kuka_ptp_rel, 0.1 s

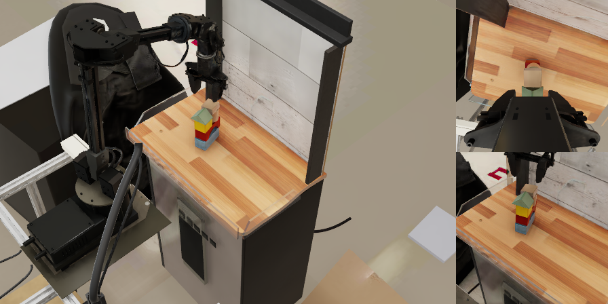R joints 11 7 17 2 69 -8, 299 45 149, -2 -1 -100, 28 -96 0, 46. Camera -314 -683 980, 46 50 -73, 73 -68 0

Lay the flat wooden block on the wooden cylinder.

PTP_REL {A1 0.09, A2 -0.86, A3 0.30, A4 -0.02, A5 0.50, A6 0.11}
GRIP(46.2)
